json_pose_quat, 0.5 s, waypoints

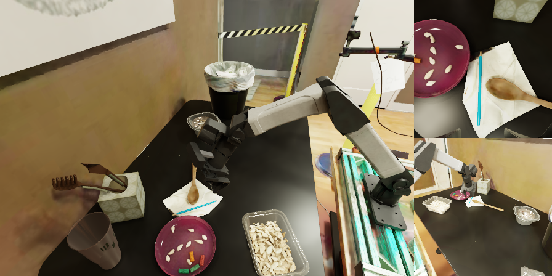R 518 130 99, 39 35 -85, 68 -73 1, 60. Camera 343 557 652, 32 -73 -60, -92 -38 -4
{"arm": {"position": [0.518, 0.130, 0.099], "rotation": [0.095, -0.895, -0.352, -0.256], "gripper": 0.060}}

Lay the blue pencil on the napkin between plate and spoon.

{"arm": {"position": [0.504, 0.128, 0.116], "rotation": [0.096, -0.900, -0.352, -0.238]}}
